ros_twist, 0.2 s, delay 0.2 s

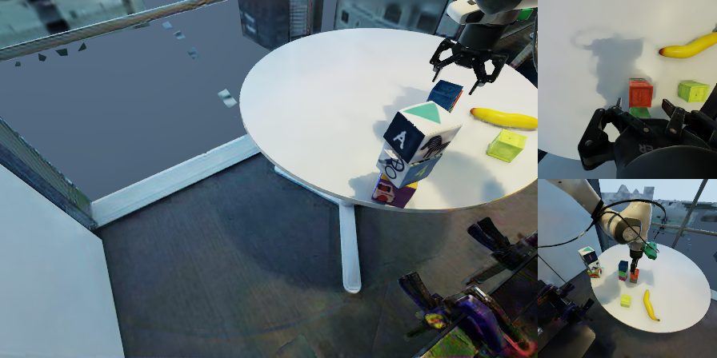R 575 -299 123, 1 -1 -100, -96 -27 -1, 88. Camera 275 413 539, 56 -27 -78, -50 -86 -6

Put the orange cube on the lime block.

twist: {linear: {x: 0.000, y: 0.000, z: 0.000}, angular: {x: 0.00, y: 0.00, z: 0.00}}
gripper: {position: 0.088}
